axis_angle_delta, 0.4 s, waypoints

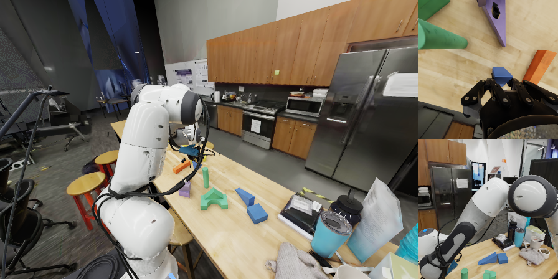R 557 208 86, 2 -1 -100, -6 100 -1, 36. Camera -103 -315 688, 77 47 -44, 50 -86 -5

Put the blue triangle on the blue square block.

position: -1.4 -0.4 0.5; rotation: 0.47 0.64 0.60 1.7; gripper: 0.1
